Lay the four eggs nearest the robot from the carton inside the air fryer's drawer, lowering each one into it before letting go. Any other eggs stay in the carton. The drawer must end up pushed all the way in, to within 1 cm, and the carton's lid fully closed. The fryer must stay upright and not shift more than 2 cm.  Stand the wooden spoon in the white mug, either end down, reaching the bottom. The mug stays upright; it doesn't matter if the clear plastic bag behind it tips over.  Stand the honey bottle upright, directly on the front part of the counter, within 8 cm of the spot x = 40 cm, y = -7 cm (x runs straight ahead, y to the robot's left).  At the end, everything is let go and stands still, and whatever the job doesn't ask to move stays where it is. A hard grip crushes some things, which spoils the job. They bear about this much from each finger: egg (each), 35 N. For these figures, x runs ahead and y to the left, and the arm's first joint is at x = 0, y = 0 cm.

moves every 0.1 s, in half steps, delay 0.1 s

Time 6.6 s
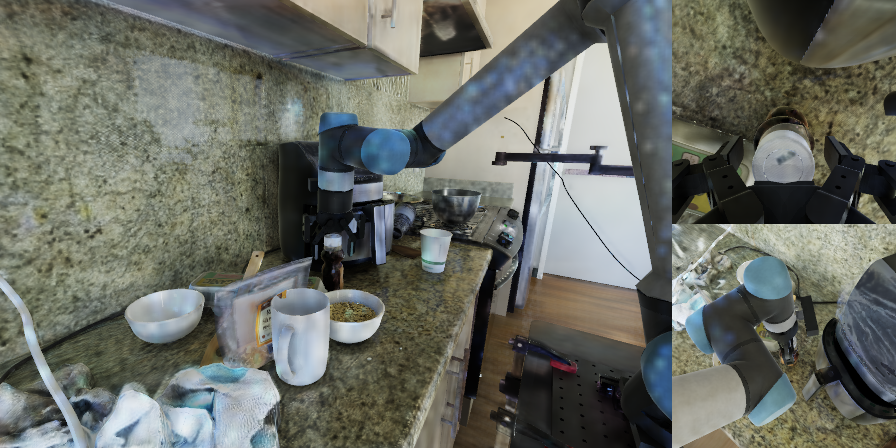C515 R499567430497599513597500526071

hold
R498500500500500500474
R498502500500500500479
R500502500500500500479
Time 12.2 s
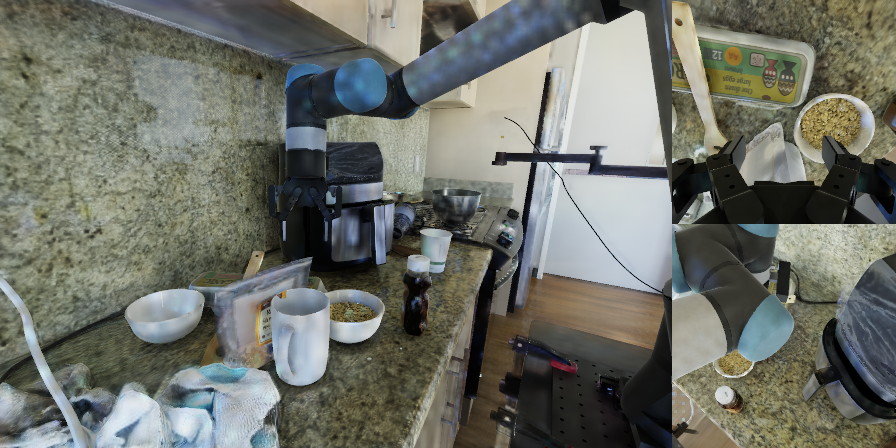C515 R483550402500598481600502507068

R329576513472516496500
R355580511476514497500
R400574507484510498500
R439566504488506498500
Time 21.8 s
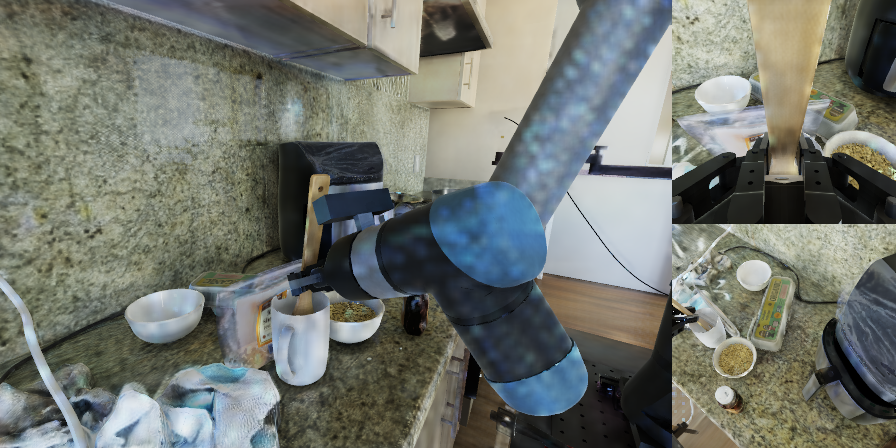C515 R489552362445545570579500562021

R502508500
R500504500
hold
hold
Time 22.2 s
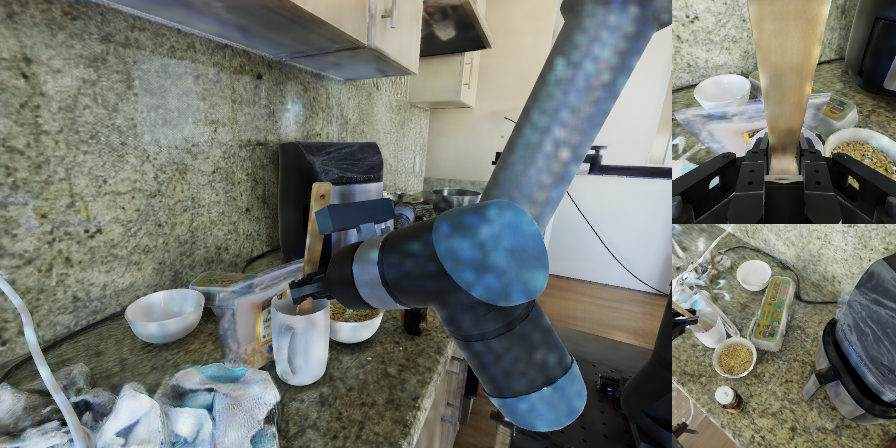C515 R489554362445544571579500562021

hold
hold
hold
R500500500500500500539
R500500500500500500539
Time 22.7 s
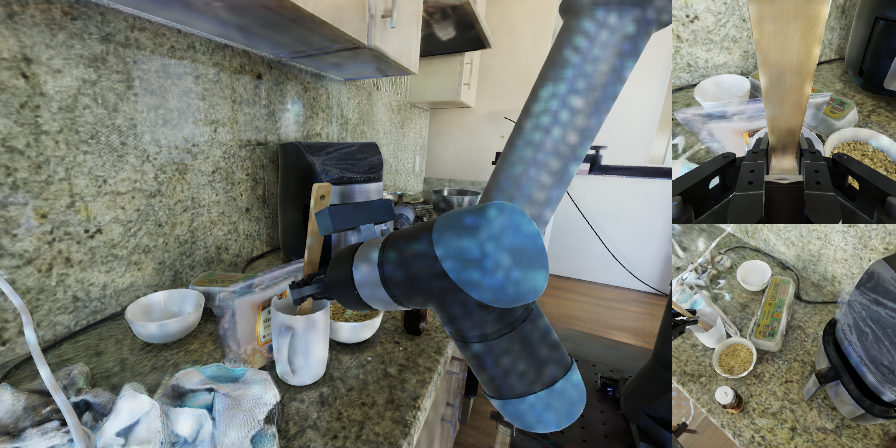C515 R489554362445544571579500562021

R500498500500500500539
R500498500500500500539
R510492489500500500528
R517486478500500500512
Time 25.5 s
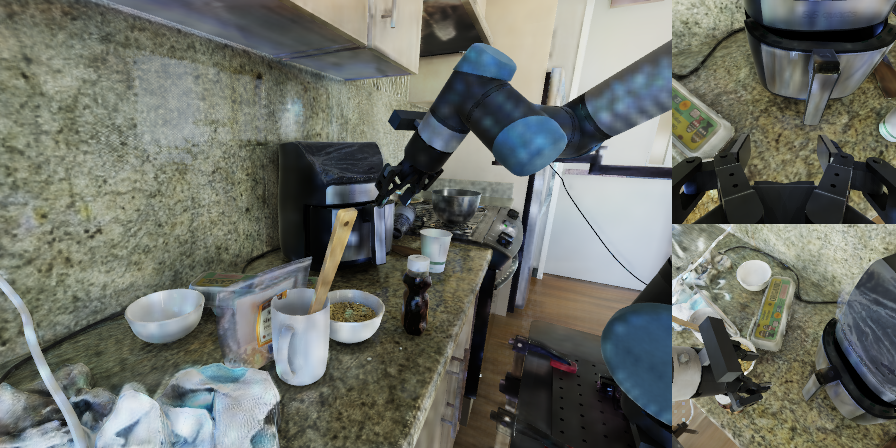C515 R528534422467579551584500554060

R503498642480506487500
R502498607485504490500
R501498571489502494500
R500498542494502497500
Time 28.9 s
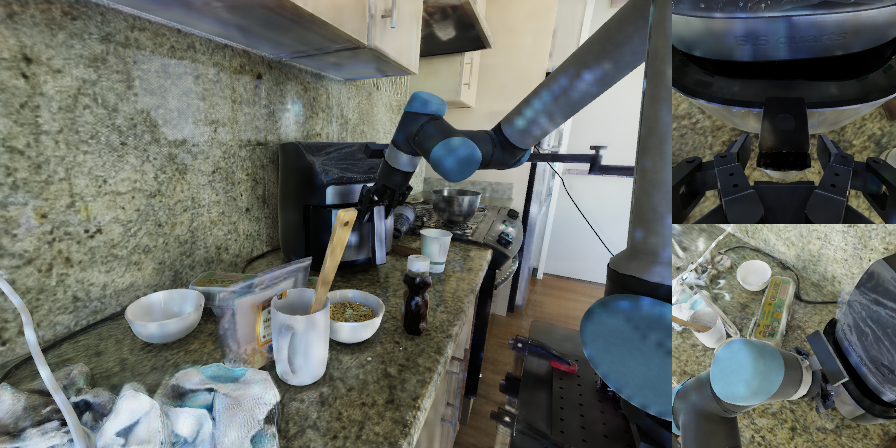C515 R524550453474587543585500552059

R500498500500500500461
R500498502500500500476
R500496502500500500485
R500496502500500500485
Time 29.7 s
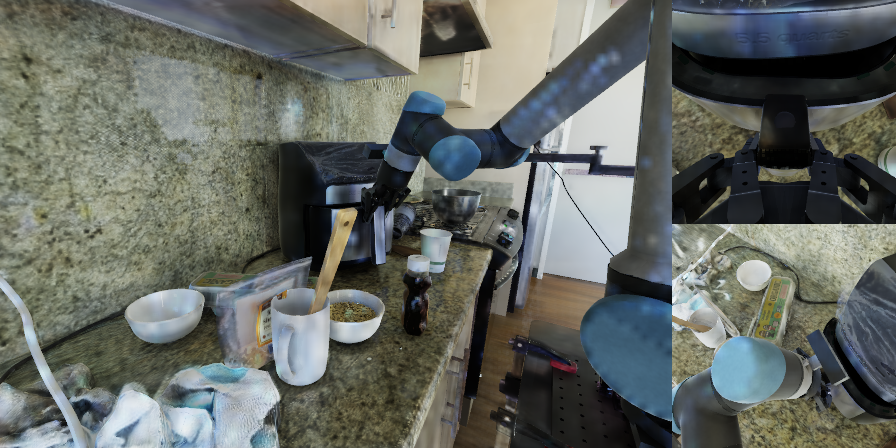C515 R524550453474587542585500552035

hold
R511498491
R521496481502496500490
R541496463502490500490
R558496445502486500490
R572498429500484500490
R584498416500482500490
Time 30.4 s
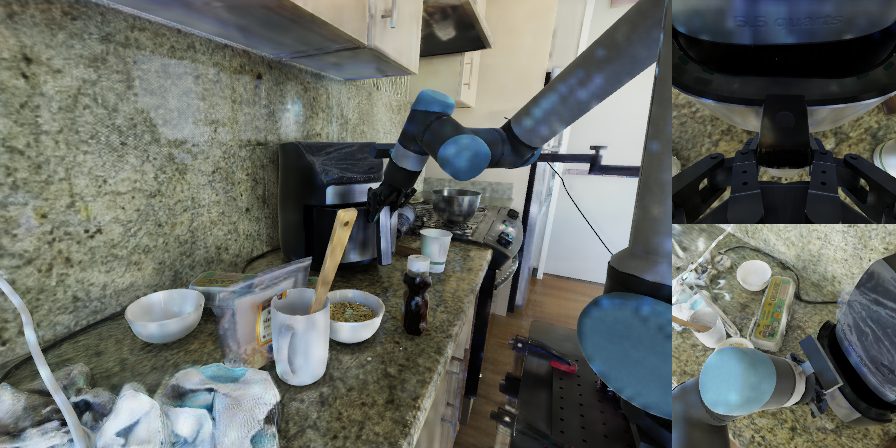C515 R528549449473587541583500555035

R588500403500486500490
R589502395500490500490
R580506400502494502490
R569510406
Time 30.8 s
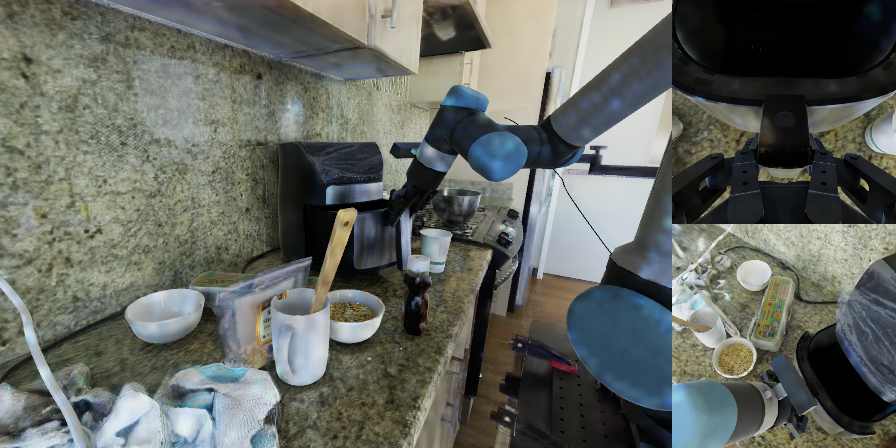C515 R538549439470587540580500560035

R552520426507498505490
R538528445509500507490
R527534461513500510490
R520536472513500510490
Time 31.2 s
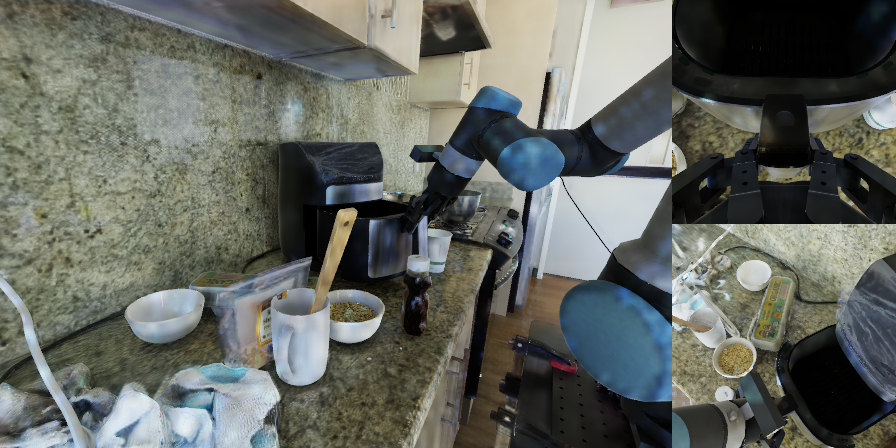C515 R545551429468585541579500561035

R513528482511500508490
R508520487507500505490
R505514491
R503508494
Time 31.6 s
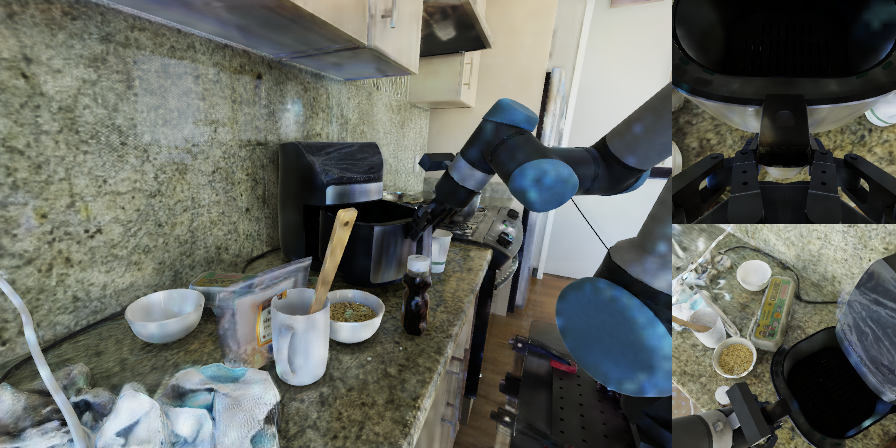C515 R547554427466582545579500561035

R503506496
R501506496
R500506498
R500504498
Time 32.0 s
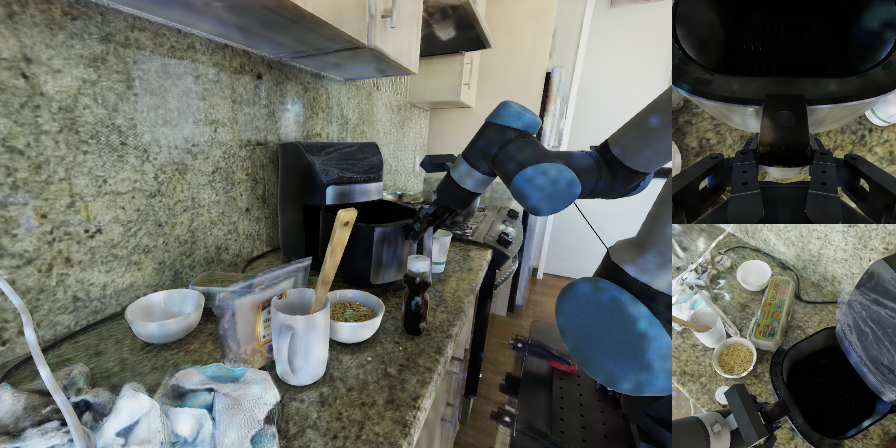C515 R547554427465582546579499561035

hold
hold
hold
R500502500498500500540
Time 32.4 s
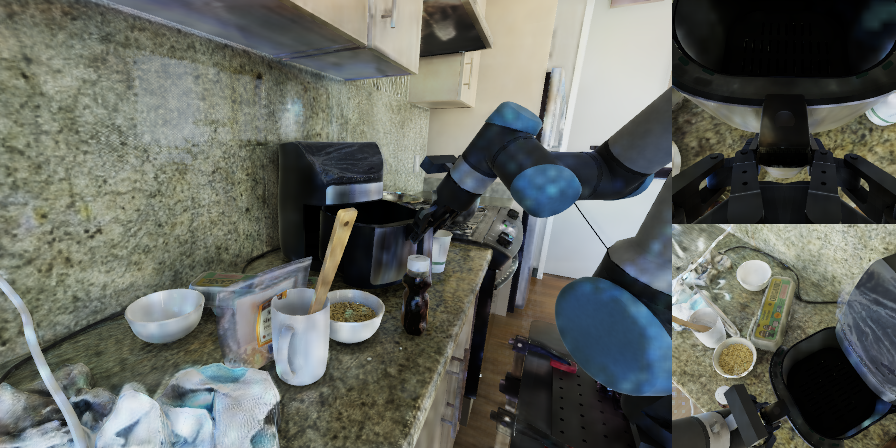C515 R547554427465582546579499561035

R500500500498500500540
R500500500500500500540
R500498500500500500540
R505486495500500500538
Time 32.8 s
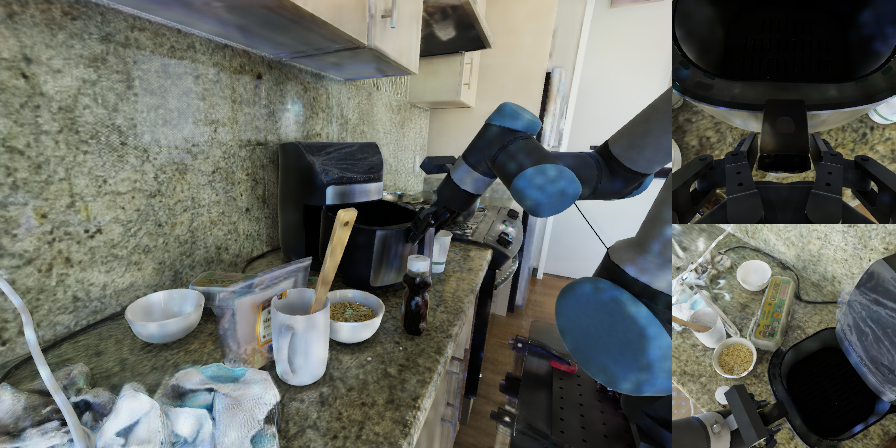C515 R547555426465582545579500561055

R510474487500500500523
R512446471500498500510
R514422457500494498509
R468418449495482489500
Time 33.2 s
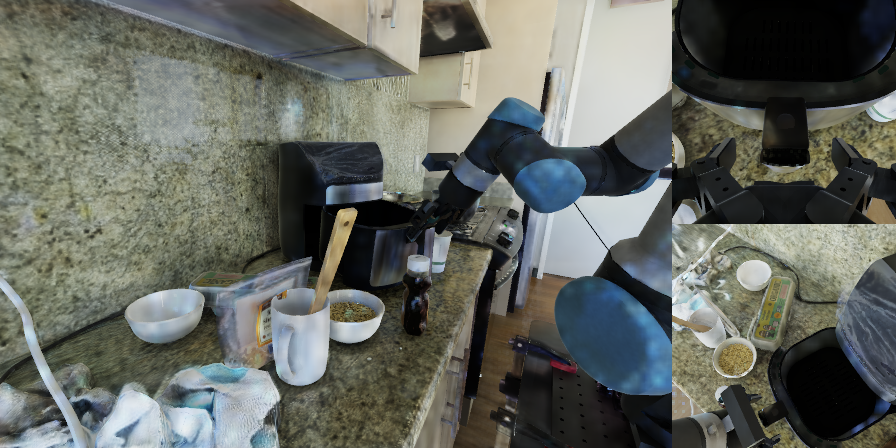C515 R548551424465582545579500561085

R423422443491470481500
R372438445486458472500
R334450445482450465500
R309468450481446463500
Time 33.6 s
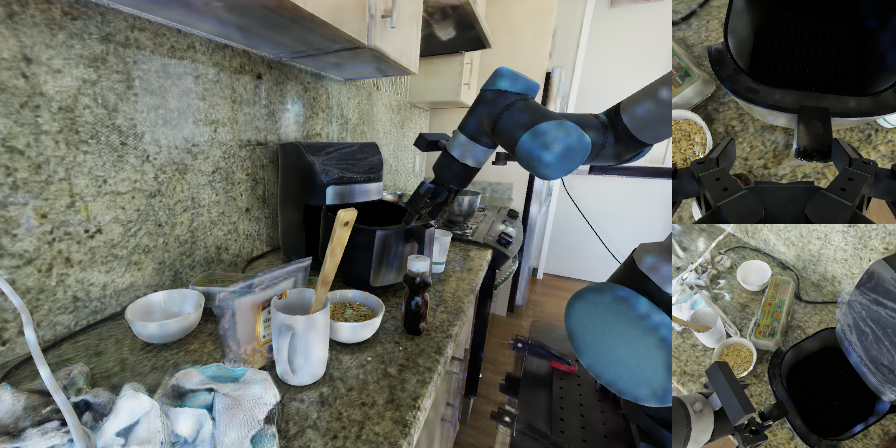C515 R538543418467587536570497571085

R297482453481442461500
R291504460481442461500
R291522466481442461500
R293546476481444461500
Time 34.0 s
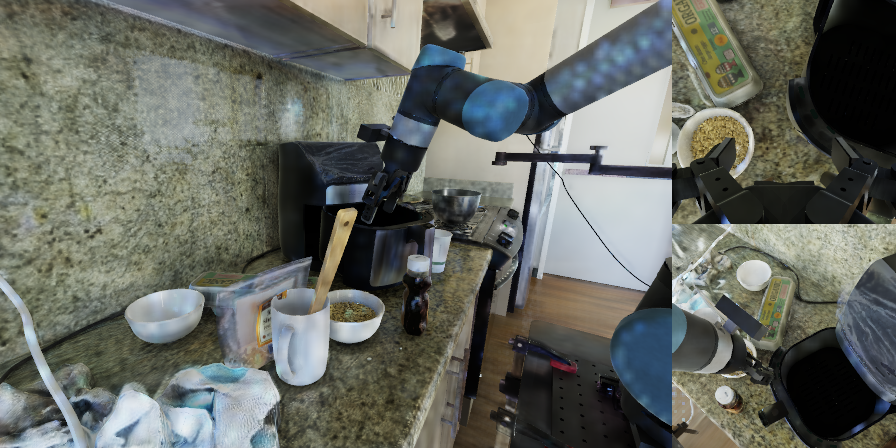C515 R517541413473594523553494584085

R294564484481444461500
R297580491481444463500
R299592495481446463500
R308598499482450465500
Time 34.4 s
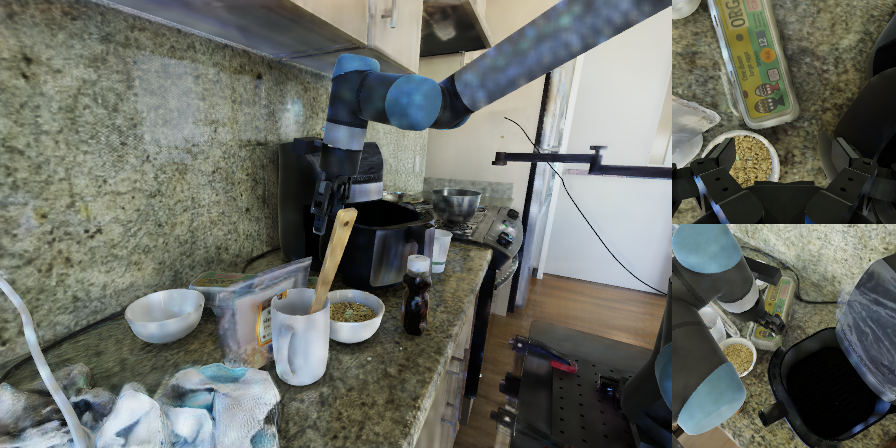C515 R493547411485598510531495595085

R316600500484454470500
R343600499489464476500
R365598500492474483500
R399584501495484489500
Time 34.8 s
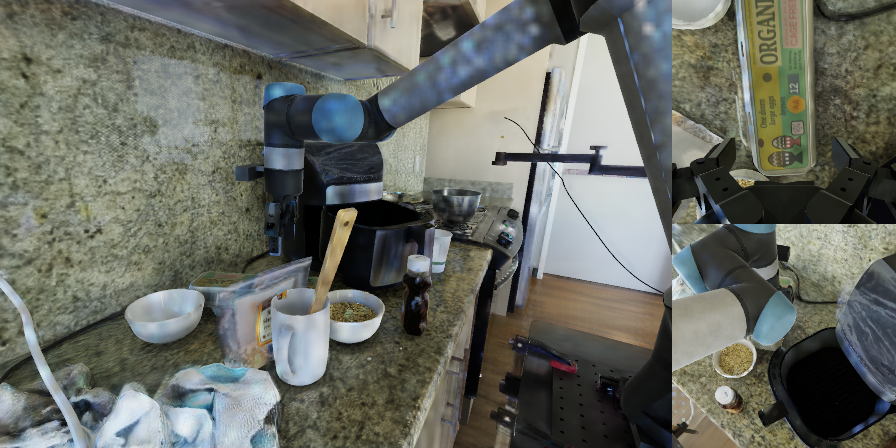C515 R471559411497600501513499599085

R425570502497490494500
R451548502498494498500
R472530500
R484518500
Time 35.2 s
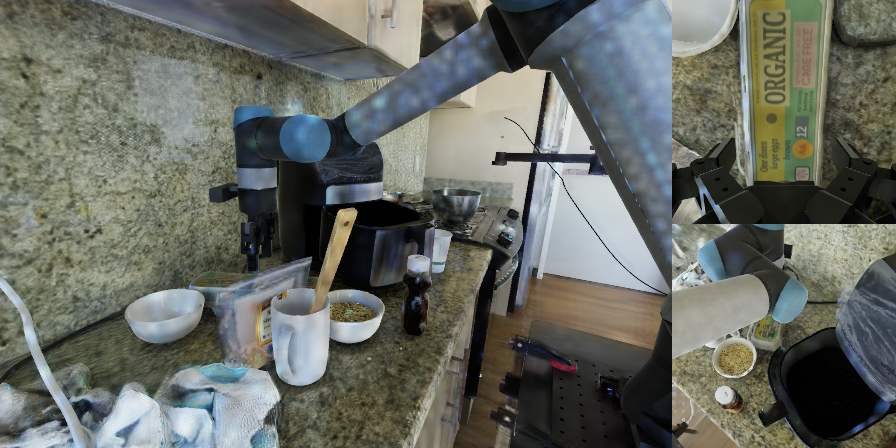C515 R461567412500600499507501600085

R490510499
R494504499
R494502499
R496500499
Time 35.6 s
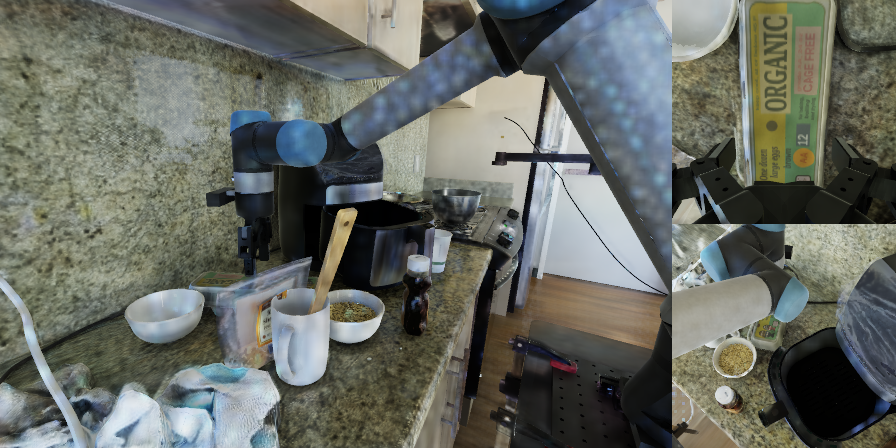C515 R460569412500600499507501600085

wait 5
R502516502
R502532502500502498500
R502548502
R504560503
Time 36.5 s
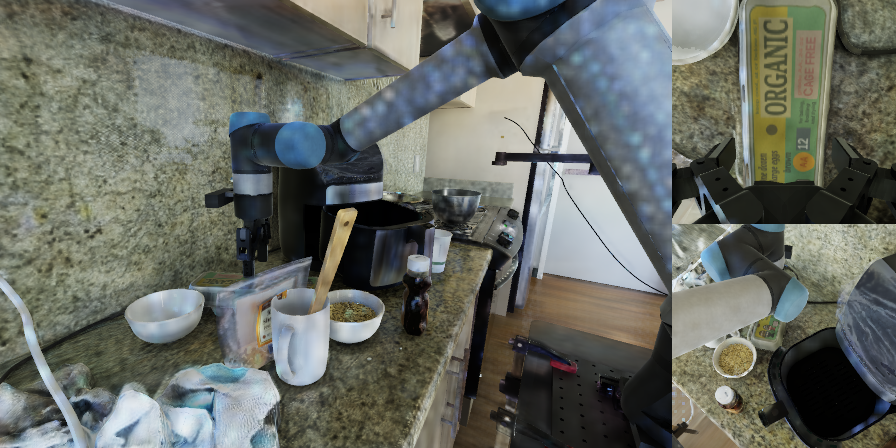C515 R459570412500600499507501600085

R504560501
R504554501
R504540499
R504528499
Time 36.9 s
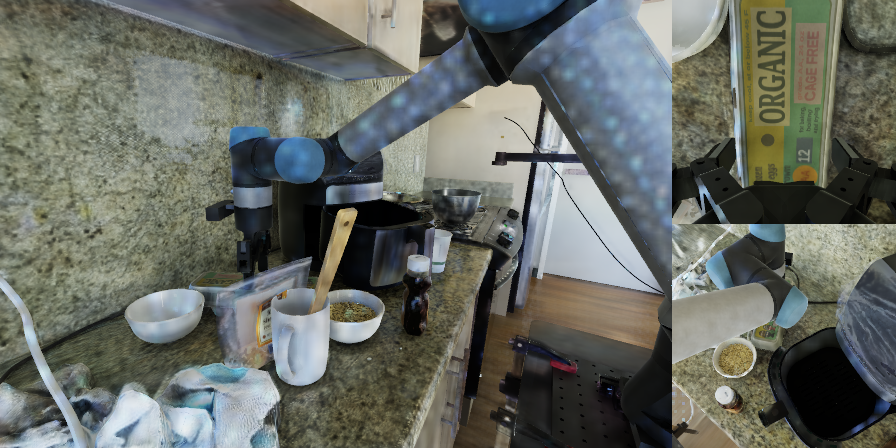C515 R459576412500600500507500600085

R504518499
R504512499
R504508499
R504506499
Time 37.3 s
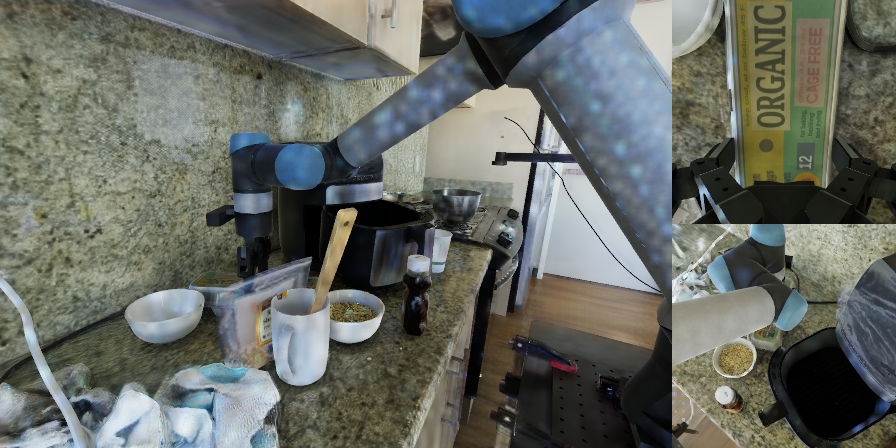C515 R459579412500600500507500600085

R504502499
hold
hold
hold
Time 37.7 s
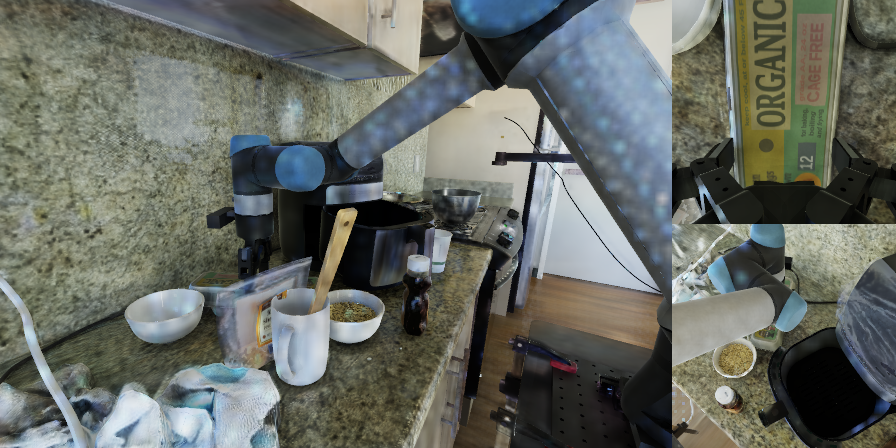C515 R459579412501600499507501600085

hold
R500498500500500500489
R500498500500500500489
R500498500500500500489
hold
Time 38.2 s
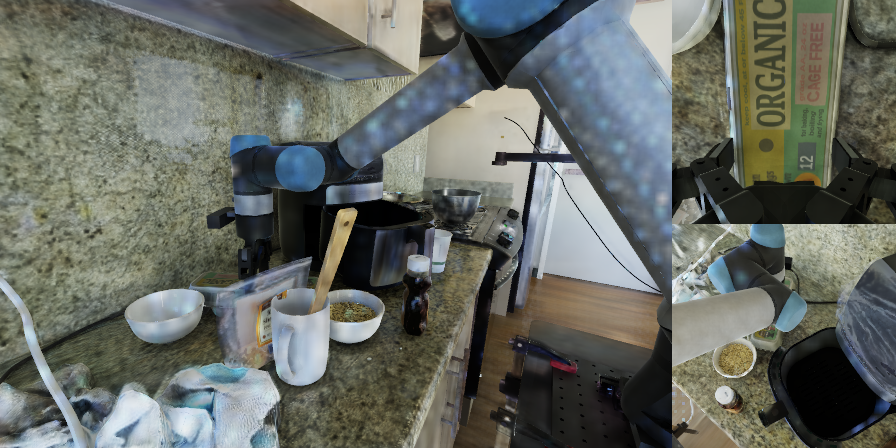C515 R460579412501600499507501600084

R500496502498500502491
R500496502494500501491
R499492504486500502491
R499488506477500503490
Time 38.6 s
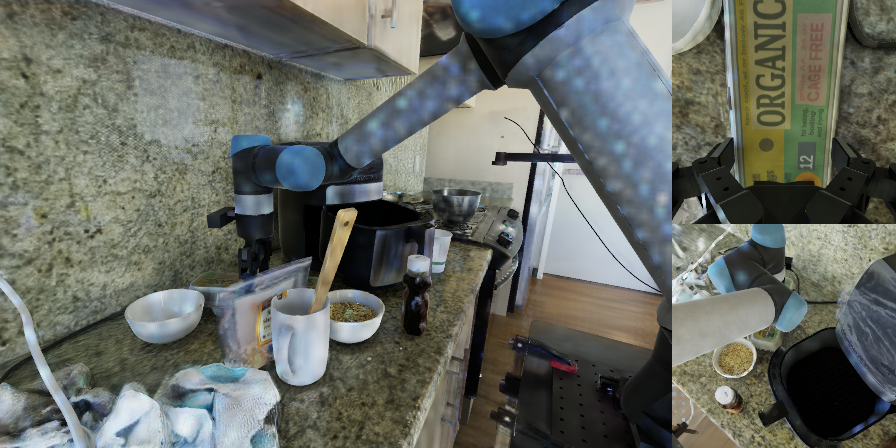C515 R460579412500600499507501600083

R499484508467500504490
R498482512459500505490
R498480514453500504490
R500478516449500503490
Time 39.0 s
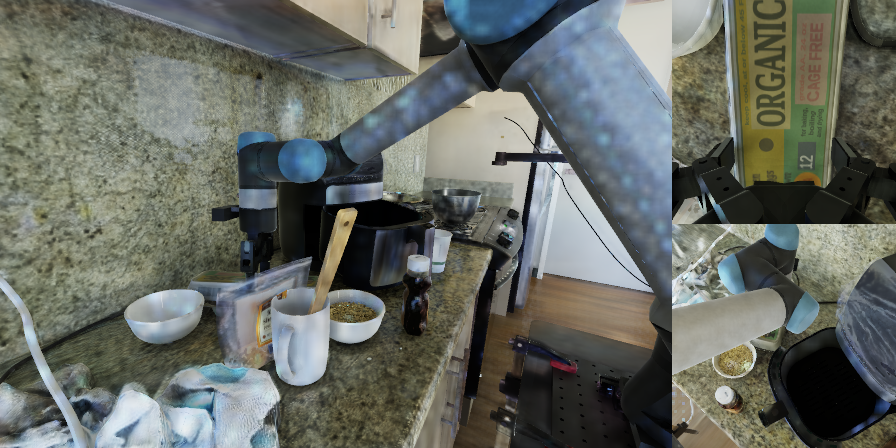C515 R460578412499599486507514599083

R500480516453500504490
R498482516457500504490
R498486514467500504490
R498490512475500503490
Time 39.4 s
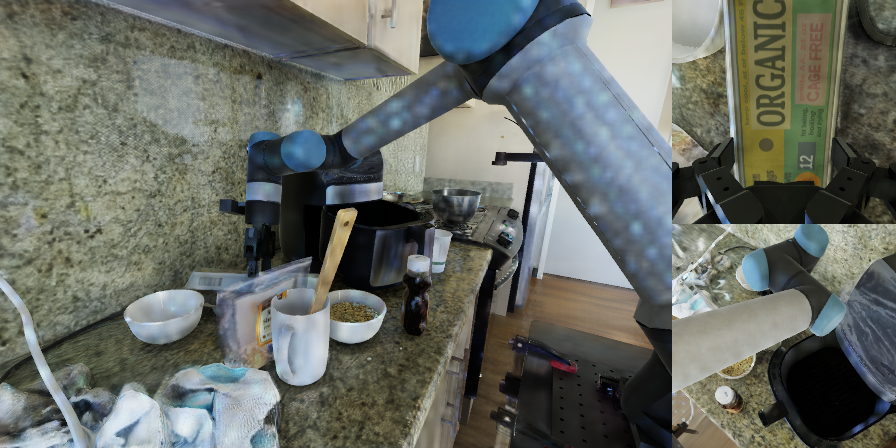C515 R460575414498594467507533594083

R497494510486500502490
R497496508492500501490
R497498506
R497500506
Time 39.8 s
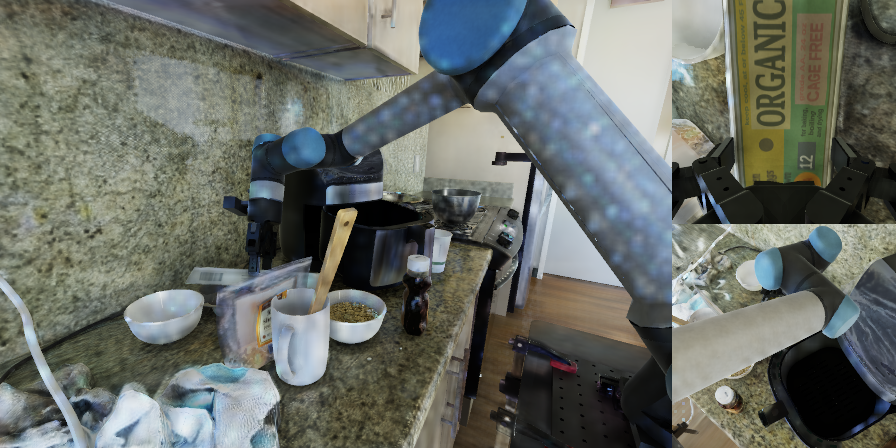C515 R460574415498591460507540591083

R497500504
hold
hold
hold
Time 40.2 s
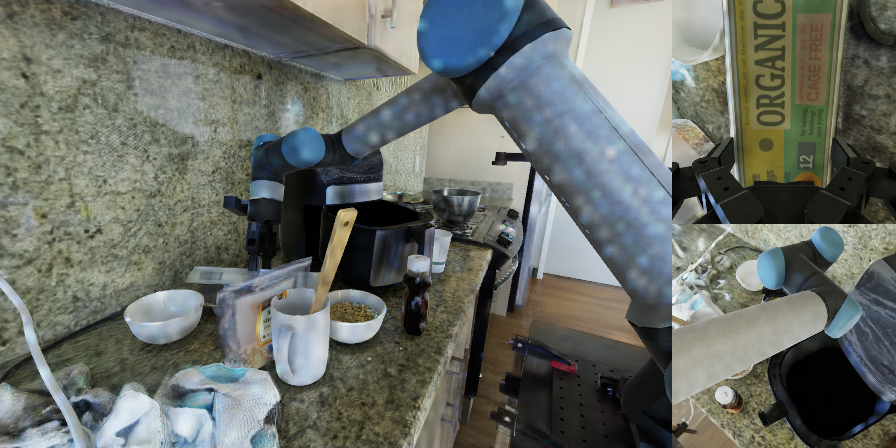C515 R460574415497591459507541591082

hold
R500500500500500500514
hold
R501488506
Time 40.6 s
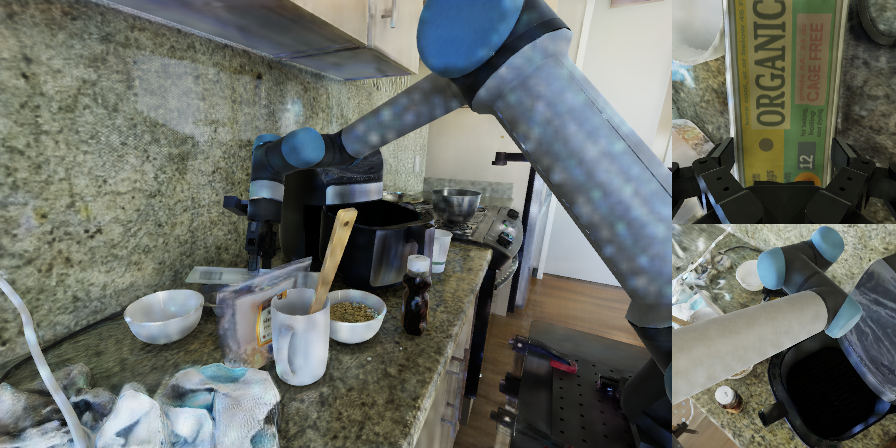C515 R460574415497591459507541591082

R501476510
R502466514
R502460516
R502466514
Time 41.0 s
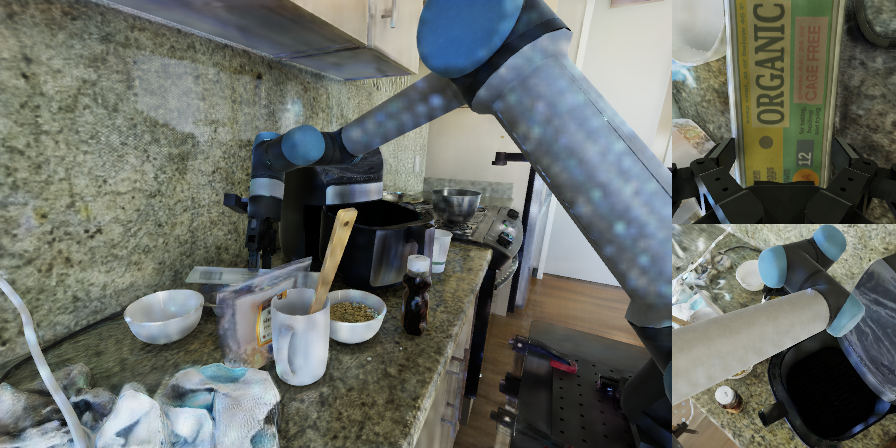C515 R460573416497591459507541591085

R501472510
R501480506
R501484504
R502488502
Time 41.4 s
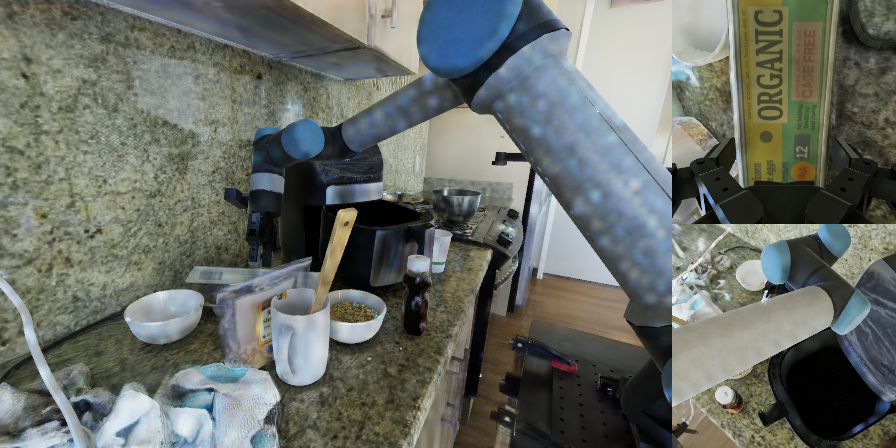C515 R460570418498591459507541591085

R502488500
R500490500
R500492500
R500494500
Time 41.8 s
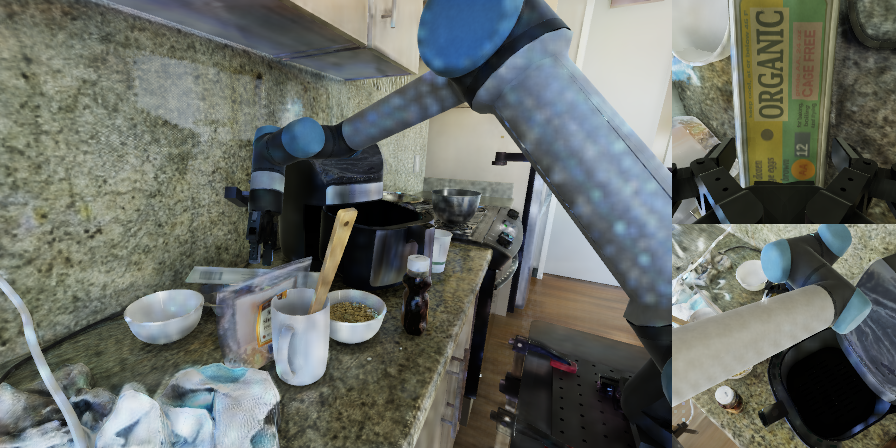C515 R460569418498591459507541591085

hold
hold
hold
hold
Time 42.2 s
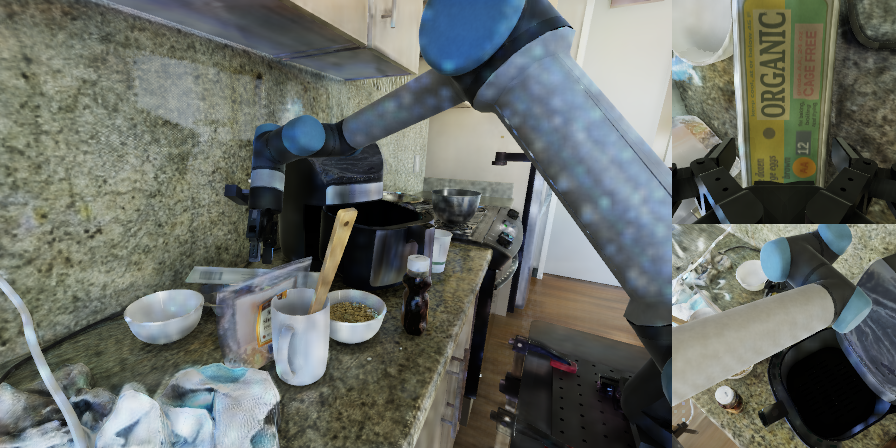C515 R460569418497591459507541591085

hold
R499500496506510499460
R499496490512520498460
R497490477527544496460
R496484467542566491460
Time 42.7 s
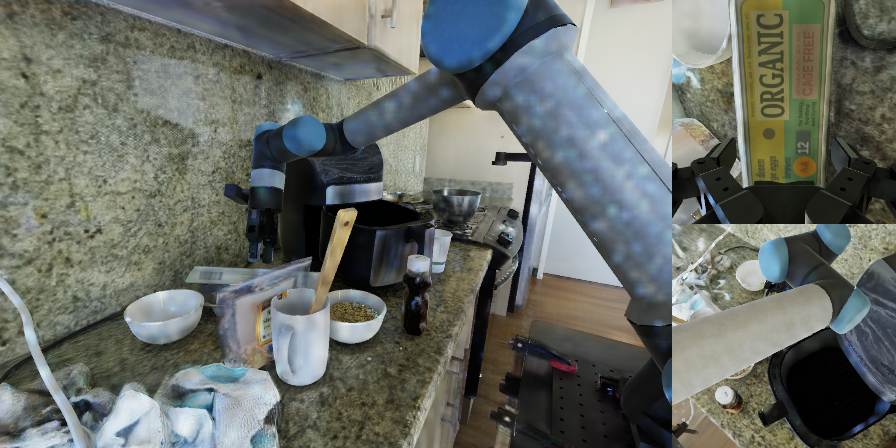C515 R460568418496592461510539592076

R494476453558594488460
R496468441573616486460
R495470433580634489460
R496474427588644492460
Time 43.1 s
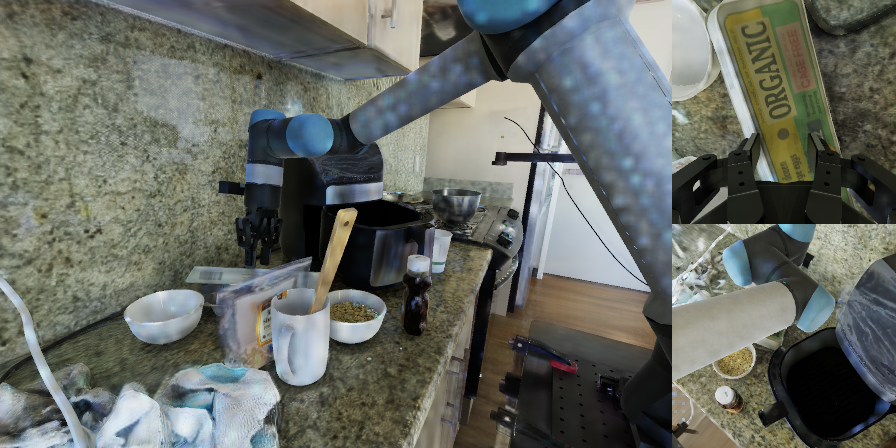C515 R459566413493599485543517589036

R495498421590648506471
R495520415592652518486
R495544415591644530495
R495562415589636540500
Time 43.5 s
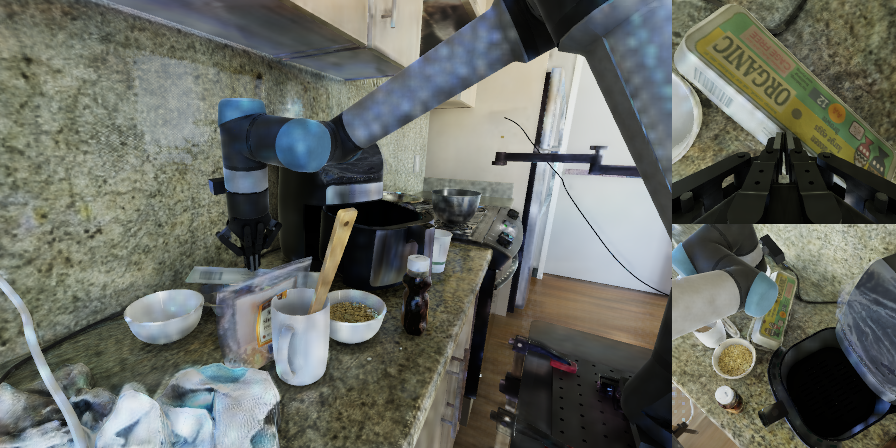C515 R459565405497597522584490553002

R497572431577612541500
R501578450566590537500
R503574480545560526500
R505566507528536516499
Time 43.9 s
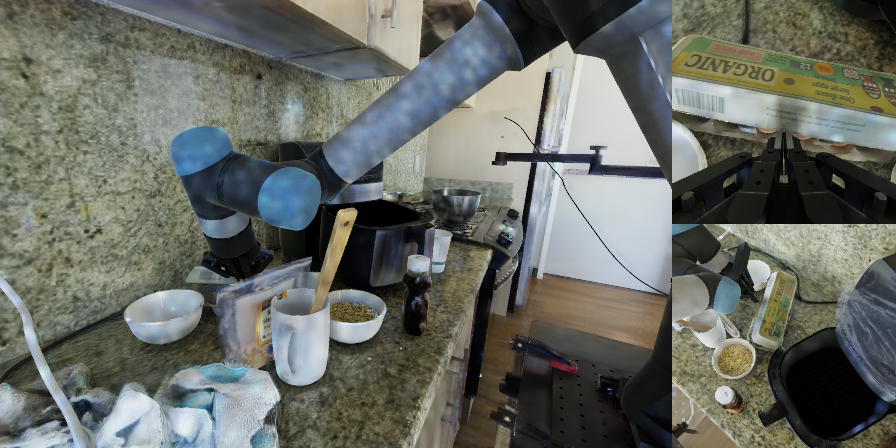C515 R458572397502583555600496501001

R505538523513520508499
R506512531504510503499
R507488535496504501499
R507470539492502501499
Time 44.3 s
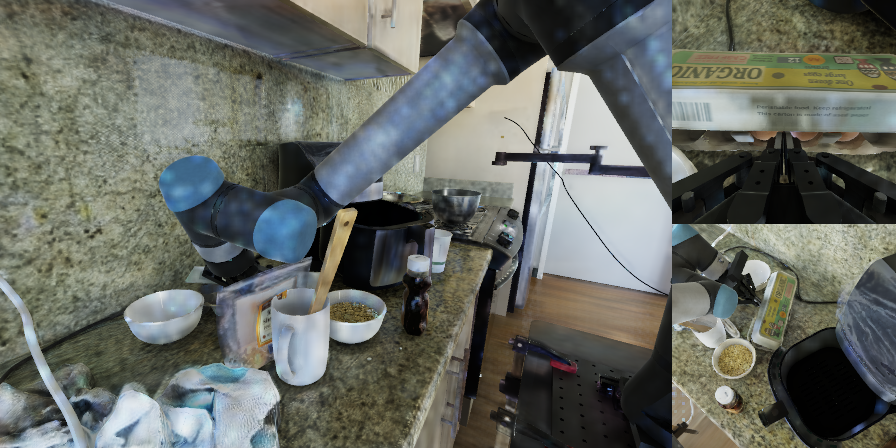C515 R458575400504580560600500493001

R506454547486500500499
R505442555482500502499
R505440565469500502499
R506438575459500503499
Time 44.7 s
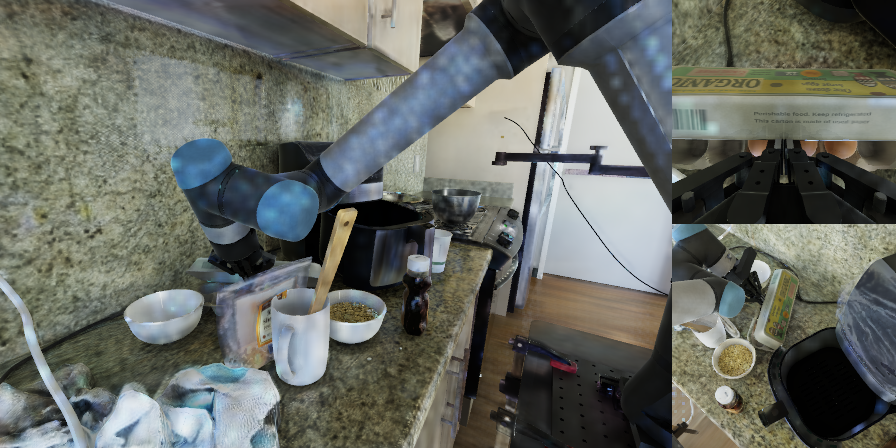C515 R459570405504583556600500493001

R507446586447500505499
R508452592437500506499
R507464596437500506499
R509476598437500506499
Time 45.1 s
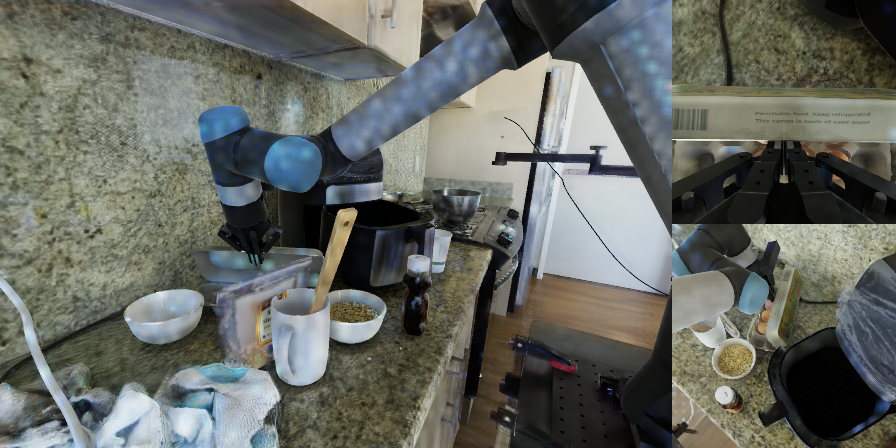C515 R459564415503593538600500493001

R508488592453500504499
R508502588465500503499
R507510568480500501499
R506514549488500500499
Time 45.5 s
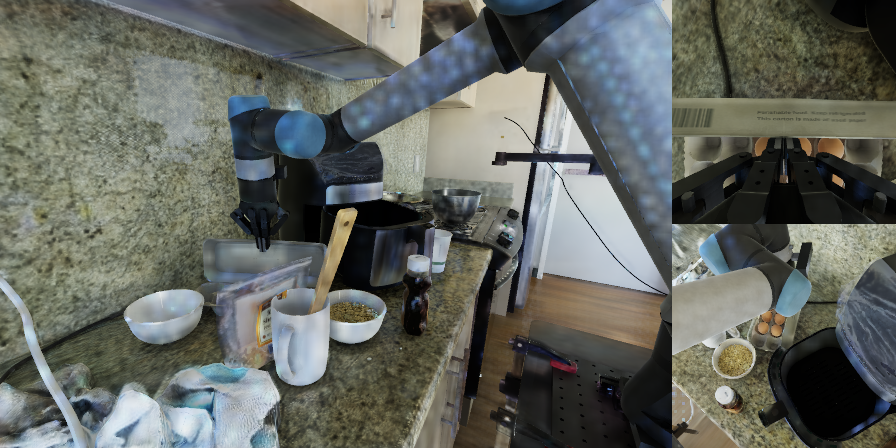C515 R460561426501598518600500493001

R508512515492504501499
R510508487492508501499
R519500446488520500499
R528490413482530502499
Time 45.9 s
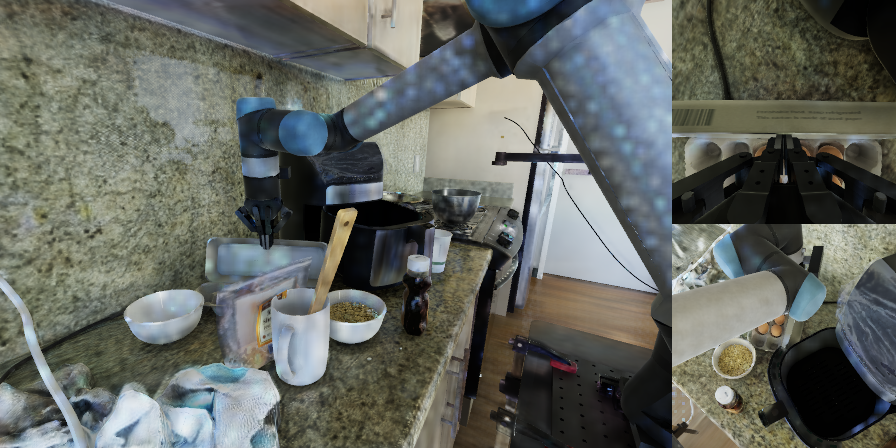C515 R461561429500599513600501490001

R535482390479538503499
R539478376477540503499
R535480390479536503499
R531484407484530502499
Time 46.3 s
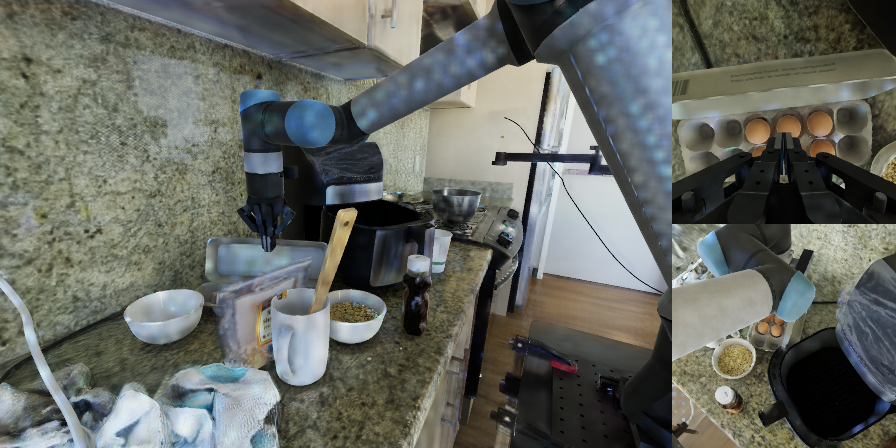C515 R465559419500600506597501477001

R521490436488520500499
R514496459492512501499
R507500475496506499499
R504502484
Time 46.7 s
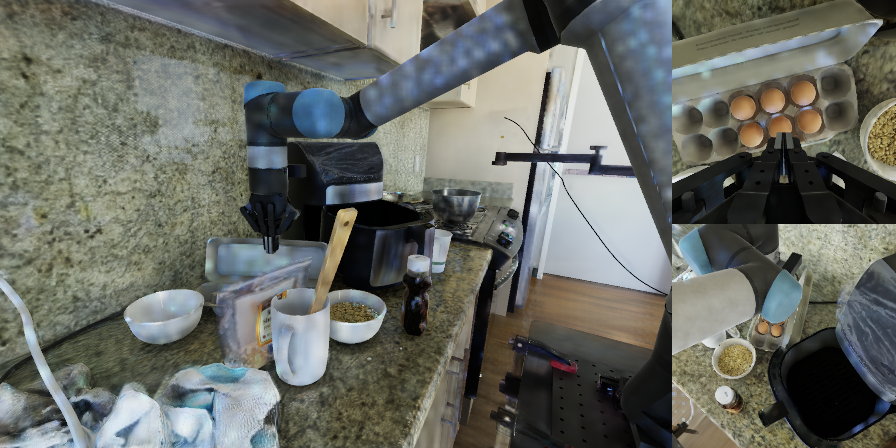C515 R467557411500600501595500468001

R503504490
R501504492
R501504494
R501504496
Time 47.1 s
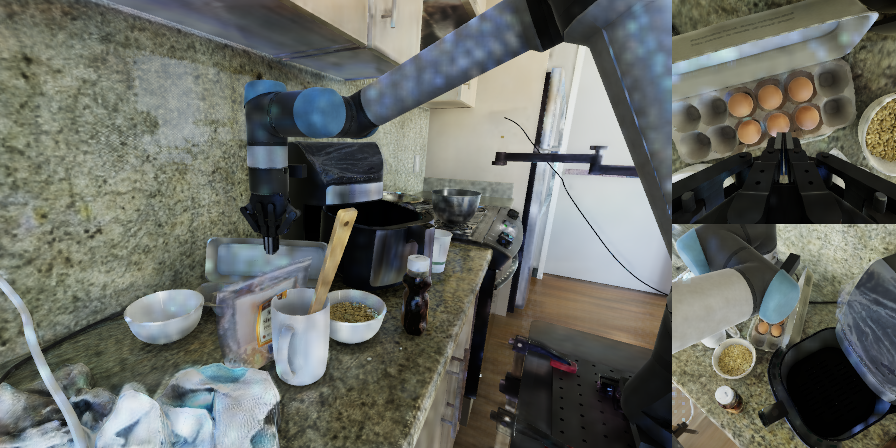C515 R468557409500600500594500467001

hold
hold
hold
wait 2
R505508507502510498540
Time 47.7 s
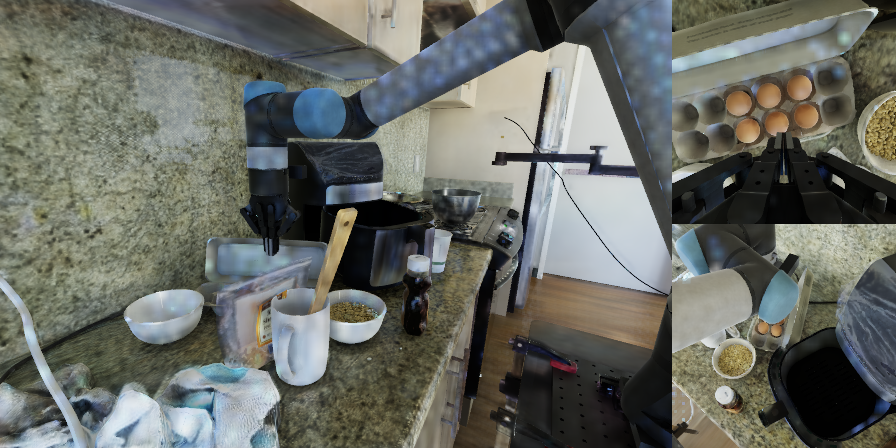C515 R468557409500600500594500467001

R513516512504520499540
R527538526511546493540
R539556538515566490540
R548572545518580488529
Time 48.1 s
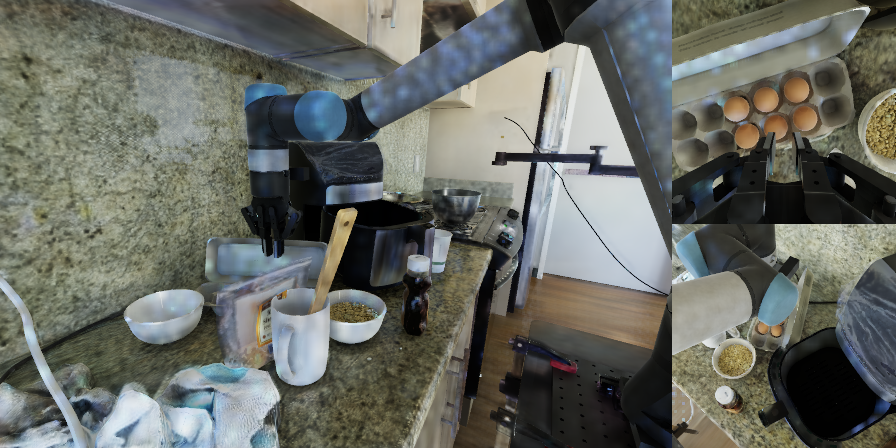C515 R469559410501600502591500459025

R552584549520588487514
R543580540515568490500
R532574531511548491500
R520554519507528495500
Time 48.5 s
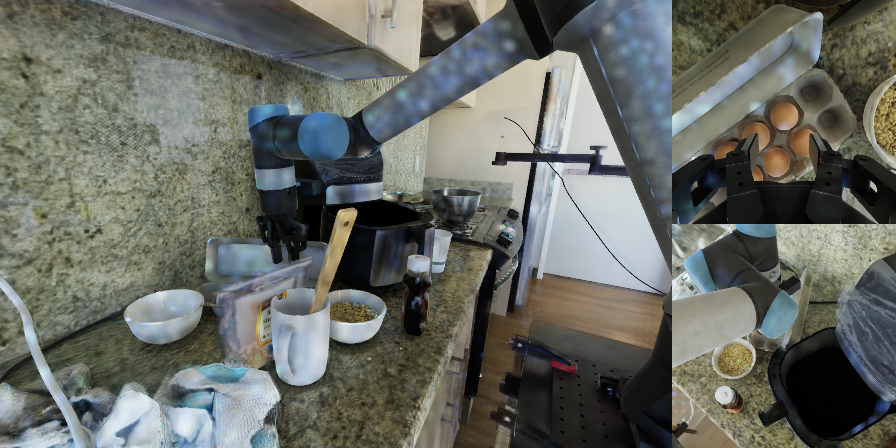C515 R475567415508599508574500432046

R513538512503514496500
R507524507502506498500
R505516507
R503510504
